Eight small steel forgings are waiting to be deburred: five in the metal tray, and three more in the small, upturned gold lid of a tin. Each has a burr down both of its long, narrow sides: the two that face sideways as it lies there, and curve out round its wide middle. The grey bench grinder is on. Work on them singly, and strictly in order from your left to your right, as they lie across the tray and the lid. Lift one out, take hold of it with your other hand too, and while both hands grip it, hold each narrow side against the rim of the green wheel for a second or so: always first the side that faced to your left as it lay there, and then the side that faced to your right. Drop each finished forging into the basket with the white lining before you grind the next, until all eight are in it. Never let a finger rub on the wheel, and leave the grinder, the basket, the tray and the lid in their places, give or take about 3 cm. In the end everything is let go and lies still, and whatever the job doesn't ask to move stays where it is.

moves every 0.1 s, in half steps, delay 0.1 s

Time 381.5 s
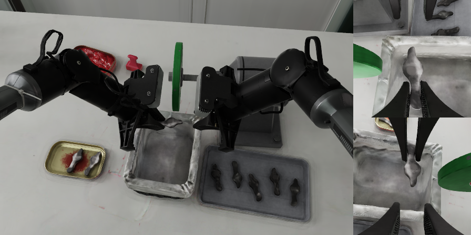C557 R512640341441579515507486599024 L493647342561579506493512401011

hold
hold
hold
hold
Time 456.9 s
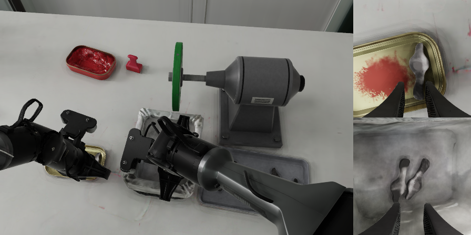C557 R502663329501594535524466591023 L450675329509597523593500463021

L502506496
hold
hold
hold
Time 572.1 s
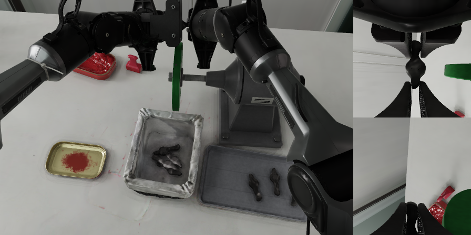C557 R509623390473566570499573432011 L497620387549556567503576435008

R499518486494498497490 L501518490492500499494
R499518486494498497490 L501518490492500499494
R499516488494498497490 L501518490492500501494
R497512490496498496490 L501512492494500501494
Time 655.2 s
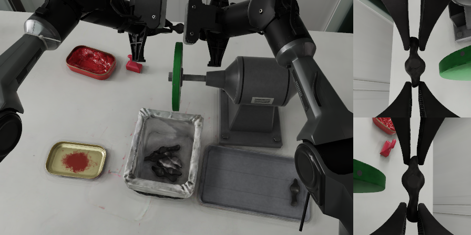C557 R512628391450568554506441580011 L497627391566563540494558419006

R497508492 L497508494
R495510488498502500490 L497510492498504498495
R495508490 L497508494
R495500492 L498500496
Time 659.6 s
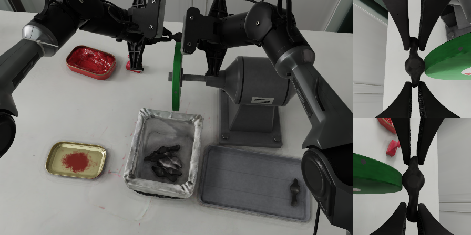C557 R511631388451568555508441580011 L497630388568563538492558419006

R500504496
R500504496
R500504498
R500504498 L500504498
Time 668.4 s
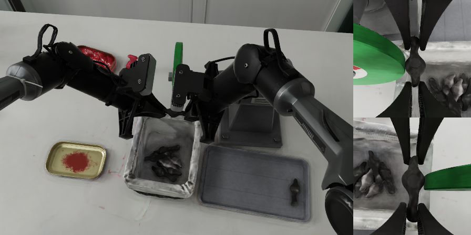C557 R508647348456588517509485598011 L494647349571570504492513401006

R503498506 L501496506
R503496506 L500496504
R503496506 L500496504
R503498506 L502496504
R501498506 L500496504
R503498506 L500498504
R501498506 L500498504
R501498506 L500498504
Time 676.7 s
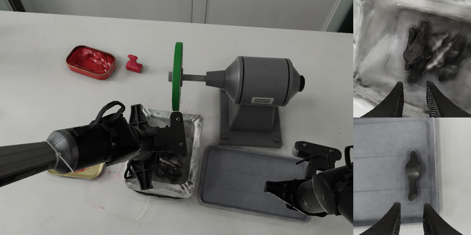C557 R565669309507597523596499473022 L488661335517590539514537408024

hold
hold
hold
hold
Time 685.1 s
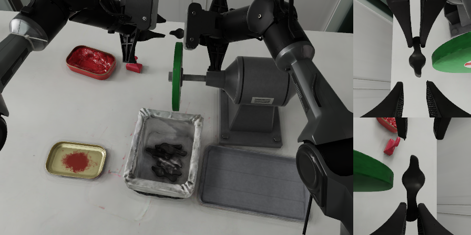C557 R511631390450568553505441581011 L493624388566563540492559420024

R496486498
R498494500
hold
hold
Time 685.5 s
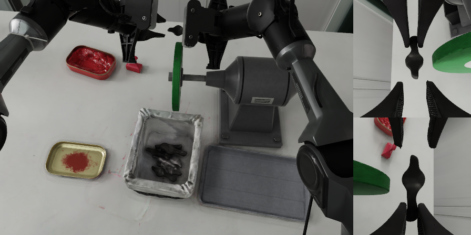C557 R511629390449567554505440580011 L493624388566563540492559420024

hold
hold
hold
hold
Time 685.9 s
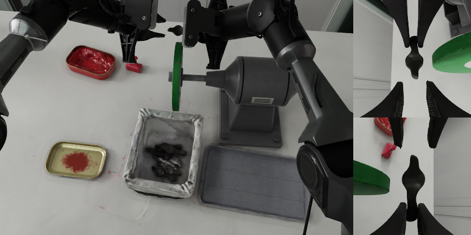C557 R511629390449567554505440580011 L493624388566563540492559420024

hold
hold
hold
hold
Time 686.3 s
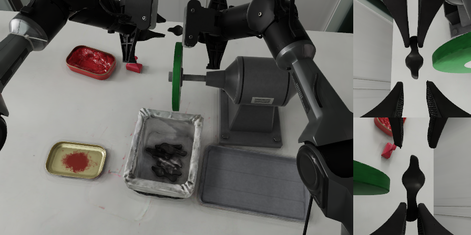C557 R511629390449567554505440580011 L493624388566563540492559420024

hold
hold
hold
hold
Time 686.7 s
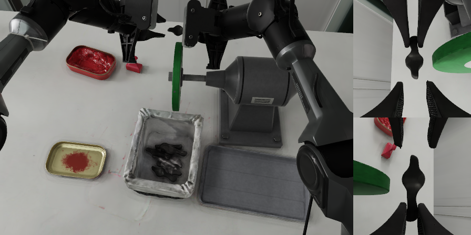C557 R511629390449567554505440580011 L493624388566563540492559420024

hold
hold
hold
hold
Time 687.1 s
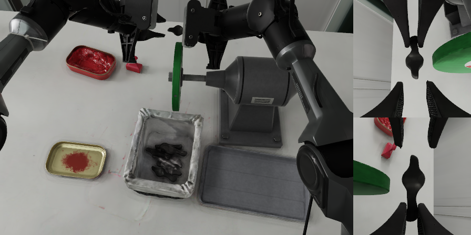C557 R511629390449567554505440580011 L493624388566563541492559420024

hold
hold
hold
hold
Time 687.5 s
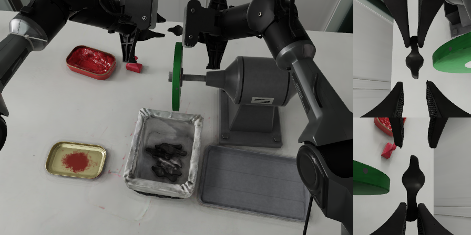C557 R511628390449567554505440580011 L493624388566563541492559420024

hold
hold
hold
hold
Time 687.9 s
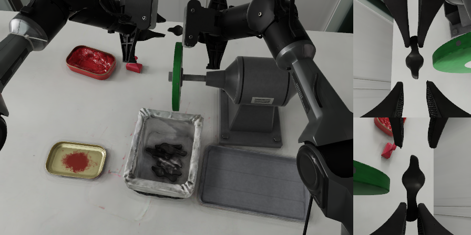C557 R511628390449567554505440580011 L493624388566563541492559420024

hold
hold
hold
hold
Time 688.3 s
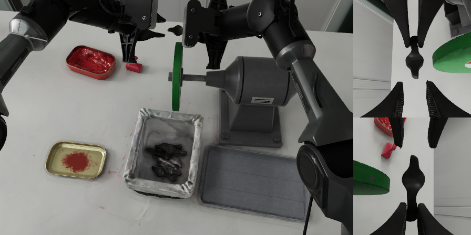C557 R511628390449567554505440580011 L493624388566563541492559420024

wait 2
L509506505
L515512509500502502500
L517514510
L515522511
L517526506
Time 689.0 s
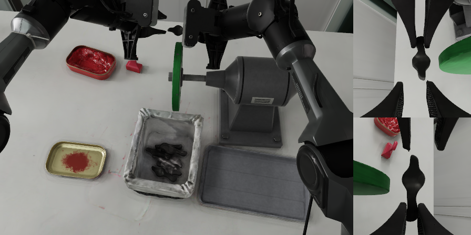C557 R511628390449567554505440580011 L494623390566562542494560420024

L519526504498504504500
L514520503498504504500
L512516499
L508514497
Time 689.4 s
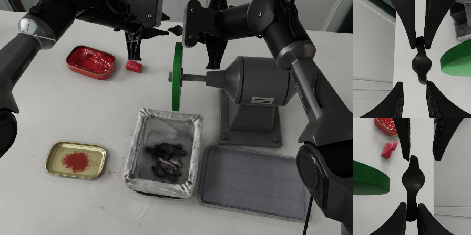C557 R511628390449567554505440580011 L495625391566562541493560420024

L508514495
L508514495498504504476
L508514495498504504476
R500502496 L506510497500502502490
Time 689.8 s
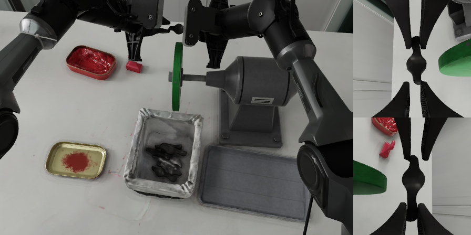C557 R511628391449566555507439579011 L496626391566563540492559420008

R495502494 L504508500500500502495
R495502494 L502508500500500502495
R495502494 L502506500500500502495
R497506492498496496490 L504510498500500500495
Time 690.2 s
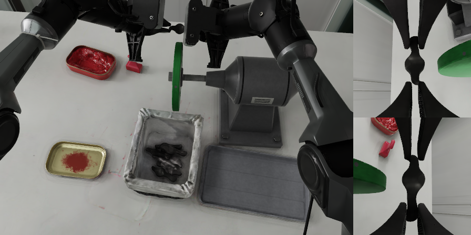C557 R511628391449566555507440579011 L496626391566564540492559420006

R499510490497496494490 L506516495500500498495
R499512490497498494490 L503516494
R497506492 L502512496
R493498493 L500504498
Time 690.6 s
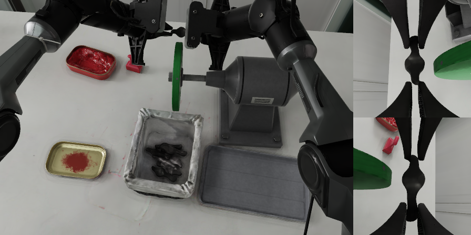C557 R513630390451569554505441580011 L497628390566563540493558419006

R491494495
R491494495 L498496498
R491494495 L498496498
R491494495 L498496498
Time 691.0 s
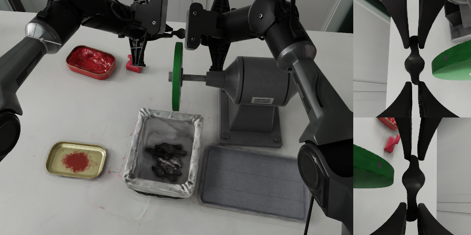C557 R513631390451569553505441581011 L497629390566563540493558419006

R493492495 L498496500
R494494497 L498496500
R494496497
R494496499
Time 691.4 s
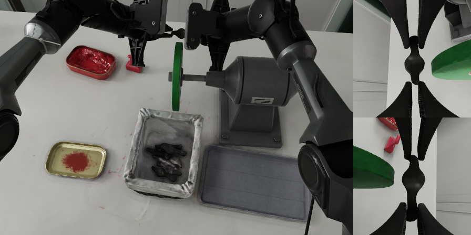C557 R513630390451569554505441580011 L497629390566563540493559419006

R494498499
R496498498
R496498498
R496498498
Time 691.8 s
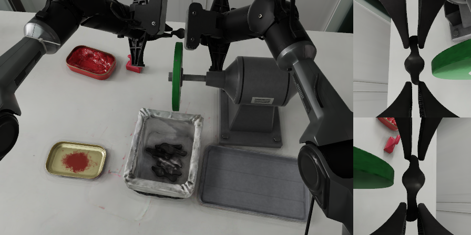C557 R512630390451569554505441580011 L497629390566563540492559420006

R496498498
R496498498
R496498498
R496498498
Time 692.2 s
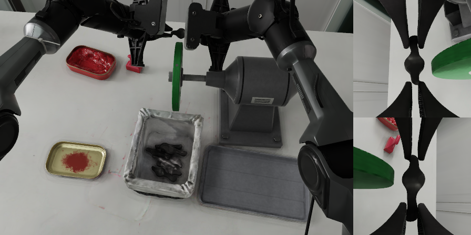C557 R512630390451569554505441580011 L497629390566563540492559420006

hold
hold
hold
hold
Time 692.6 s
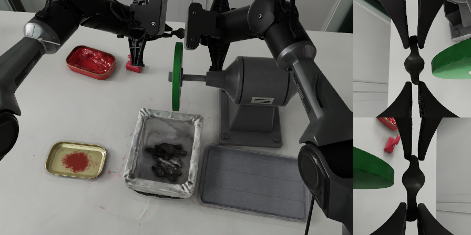C557 R512630390451569554505441580011 L497629390566563540492559420006

hold
hold
hold
hold
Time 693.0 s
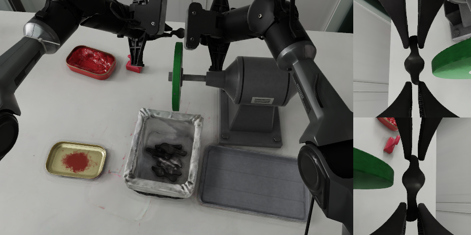C557 R512630390451569554505441580011 L497628390566563540492560420006

hold
hold
hold
hold
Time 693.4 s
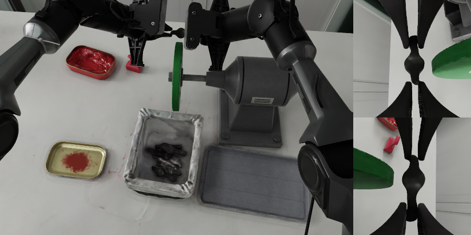C557 R512630390451569554505441580011 L497628390566563540492560420006

hold
R495502494 L497502494
R493504491 L495504490
R495506486 L495506488
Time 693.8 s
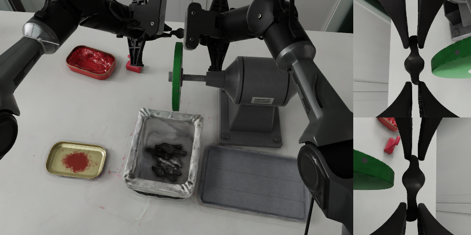C557 R512630389451569554505441580011 L496629389566563540492559420006

R497504488 L497504490
R499504492 L499502492
R499502494 L501502494
R502502496 L502502498
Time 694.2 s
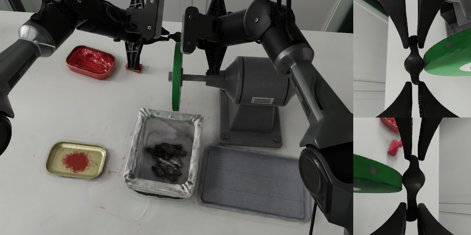C557 R511631388451569553504441581011 L495629387566563540492559420006

R502504498 L504504498
R502506498 L504504498
R502506498 L504504498
R502506496 L504504498
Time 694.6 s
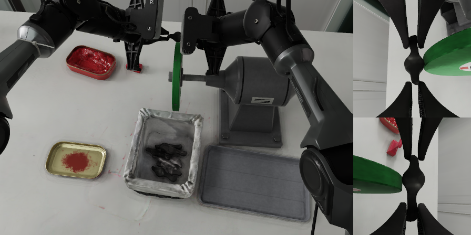C557 R511631388451569554505440580011 L495629387566563540492560420006

R502506496 L504504498
R502506498 L504504498
R502504498 L504506498
R502504498 L504506498
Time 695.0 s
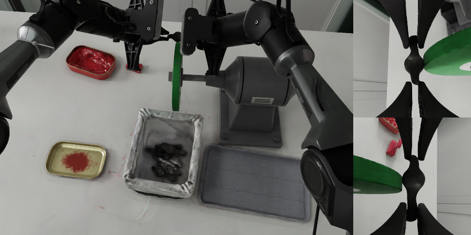C557 R511631387451568555505440579011 L495629387566563541492560421006

R502504498 L504504498
R502504498 L504504498
R502504498 L502504498
R502504498 L502504498
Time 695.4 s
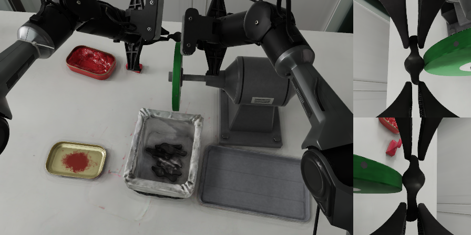C557 R511631387451568555505439579011 L495629387566563541492560421006

R502504498 L502504498
R500504498 L502504498
R500504498 L500504498
R500498504 L500498504
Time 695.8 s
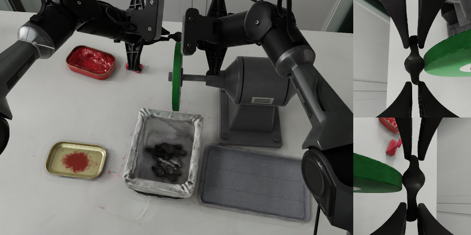C557 R511630387451568555505439579011 L495629387566563541492560420006

R501492512 L501492512
R501476510494500501490 L501476510494500499495
R499458506494500501490 L501458506494502499495
R496438482492502501490 L496438482492502499495
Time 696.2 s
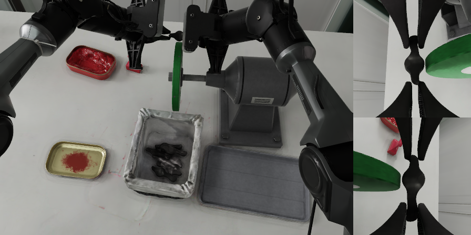C557 R511630388451570552504442581011 L496628388567564539493557418006

R494426460490502499490 L494426460488502499495
R492434439488502499490 L492436441486502499495
R490436427488502499490 L493438428488502499495
R492450441494502501490 L494450440494502499495
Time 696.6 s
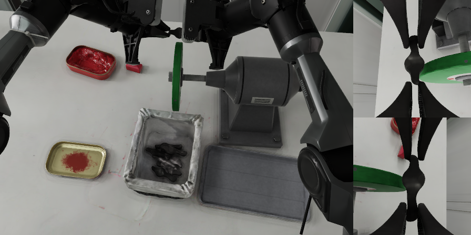C557 R511622381452575545505451587011 L496620381567567531492549413006

R491470437492502501490 L493472436494502499495
R491486429490502501490 L493486428492502499495
R491490435492502501490 L493490434492502499495
R491496437494502501490 L495498434494502499495
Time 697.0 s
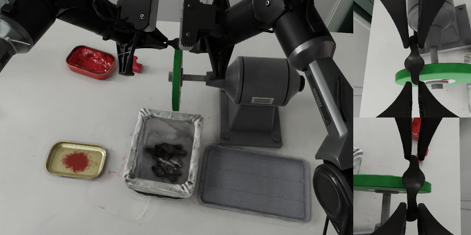C557 R511618368453579539505458591011 L495617368568569525492541409006

R491506435494502501490 L493506432494502499495
R491506451496502500490 L495506448
R494516456498502500490 L495516454498500498495
R493526454496502500490 L497526454498500496495
